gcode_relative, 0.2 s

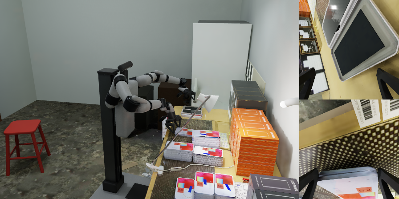R 430 -15 23, 35 -7 -94, 22 98 1, 84. L 443 457 60, 54 -65 -54, -46 31 -83, 89. Base. Camera 833 -1657 863, -32 88 -34, 94 34 0

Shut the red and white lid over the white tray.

T1 G91 G1 X2.0 Y0.9 Z3.0 A0.2 B-0.3 C-0.2 S90.0
T2 G91 G1 X3.8 Y-9.8 Z4.5 A-0.3 B-0.8 C-0.1 S89.6
